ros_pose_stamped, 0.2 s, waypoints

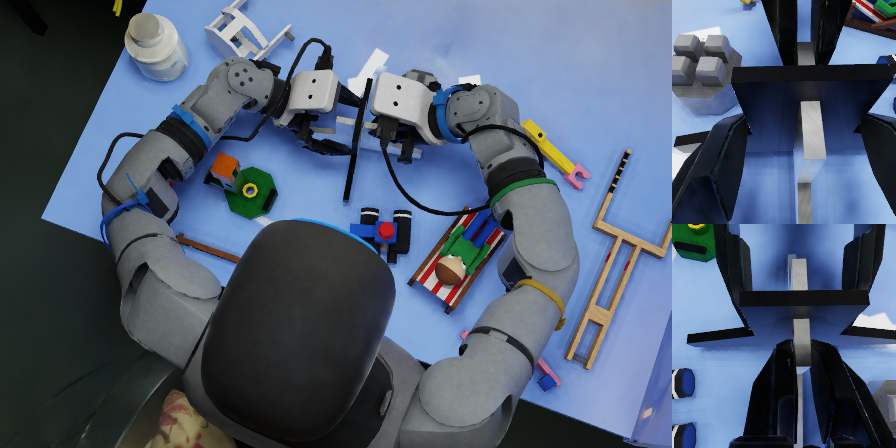R 315 39 81, -11 70 -71, 99 17 1, 8. L 310 70 66, 15 -86 -48, -99 -17 -1, 60. Camera -14 -32 1008, 20 8 -98, 36 -93 0
right_pose: {position: {x: 0.3152, y: 0.0394, z: 0.0811}, orientation: {x: -0.594, y: -0.708, z: -0.250, w: 0.291}}
right_gripper: {position: 0.0081}
left_pose: {position: {x: 0.3103, y: 0.0702, z: 0.0660}, orientation: {x: 0.656, y: -0.557, z: 0.393, w: 0.324}}
left_gripper: {position: 0.0599}

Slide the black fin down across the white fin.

right_pose: {position: {x: 0.3152, y: 0.0394, z: 0.0811}, orientation: {x: -0.594, y: -0.708, z: -0.249, w: 0.291}}
right_gripper: {position: 0.0000}
left_pose: {position: {x: 0.3094, y: 0.0701, z: 0.0564}, orientation: {x: 0.657, y: -0.558, z: 0.390, w: 0.324}}
left_gripper: {position: 0.0194}
